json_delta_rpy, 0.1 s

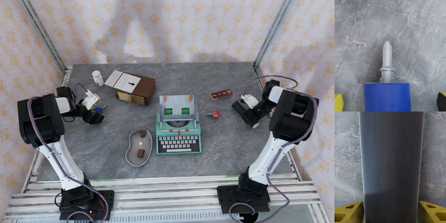R 351 -426 24, 17 10 -98, 51 -86 0, 45. L 416 332 17, 45 -45 -77, -71 -71 1, 78. Camera -161 14 866, 56 -3 -83, -4 -100 1

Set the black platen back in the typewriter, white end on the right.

{"right": {"position": {"x": -0.2, "y": 0.2, "z": 6.1}, "rotation": {"roll": 0.1, "pitch": -0.1, "yaw": 0.0}, "grip": 0.28}}
